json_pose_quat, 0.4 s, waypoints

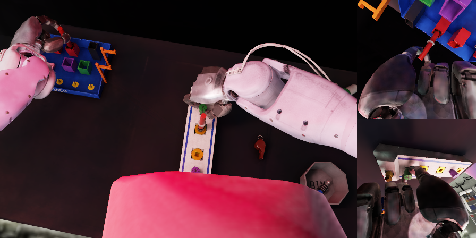R 464 9 65, 0 0 -100, -59 -81 0, 16, tips -48 -77 196, -46 -102 197, -28 -75 101, -8 -76 93, 11 -84 84. L 630 413 105, 60 -35 -71, 51 86 0, 10, tips -43 86 191, -43 105 191, -28 79 96, -7 80 91, 13 87 82. Camera 172 37 790, 34 4 -94, 13 -99 0
{"right": {"position": [0.464, 0.009, 0.065], "rotation": [0.002, -0.950, 0.311, -0.002], "gripper": 0.016, "thumb": [-0.048, -0.077, 0.196], "index": [-0.046, -0.102, 0.197], "middle": [-0.028, -0.075, 0.101], "ring": [-0.008, -0.076, 0.093], "little": [0.011, -0.084, 0.084]}, "left": {"position": [0.630, 0.413, 0.105], "rotation": [0.365, 0.243, 0.893, -0.098], "gripper": 0.010, "thumb": [-0.043, 0.086, 0.191], "index": [-0.043, 0.105, 0.191], "middle": [-0.028, 0.079, 0.096], "ring": [-0.007, 0.080, 0.091], "little": [0.013, 0.087, 0.082]}}

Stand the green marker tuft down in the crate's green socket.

{"right": {"position": [0.464, 0.008, 0.065], "rotation": [0.001, -0.949, 0.314, -0.006], "gripper": 0.000, "thumb": [-0.048, -0.076, 0.197]}, "left": {"position": [0.630, 0.412, 0.117], "rotation": [0.364, 0.243, 0.894, -0.097], "gripper": 0.019, "thumb": [-0.045, 0.082, 0.193], "index": [-0.044, 0.106, 0.191]}}
